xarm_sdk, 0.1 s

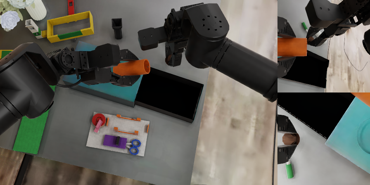R 580 -77 60, 0 3 -100, 99 16 0, 25. L 510 57 175, 22 -67 -71, -95 1 -31, 43. Camera 197 81 901, 31 -4 -95, -12 -99 0
right.set_servo_cartesian([580.2, -76.6, 60.2, 179.7, -1.5, 99.0])
right.set_gripper_position(201)
left.set_servo_cartesian([509.9, 57.5, 175.0, -156.8, -39.3, -105.7])
left.set_gripper_position(337)

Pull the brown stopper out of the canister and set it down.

right.set_servo_cartesian([581.1, -76.1, 55.1, 179.5, -1.2, 99.1])
right.set_gripper_position(104)
left.set_servo_cartesian([509.9, 57.4, 174.9, -156.8, -39.3, -105.6])
left.set_gripper_position(239)
